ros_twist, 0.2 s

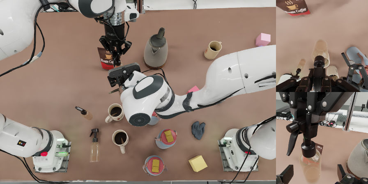R 311 93 305, 82 24 -53, 29 -96 2, 86. L 331 114 385, -26 8 -96, -28 -96 -1, 15. Camera -89 8 1036, 36 2 -93, -1 -100 -2

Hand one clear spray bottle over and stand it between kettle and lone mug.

right_twist: {linear: {x: 0.037, y: 0.013, z: -0.023}, angular: {x: 0.00, y: 0.00, z: -0.02}}
right_gripper: {position: 0.086}
left_twist: {linear: {x: 0.000, y: 0.000, z: 0.000}, angular: {x: 0.00, y: 0.00, z: 0.00}}
left_gripper: {position: 0.000}
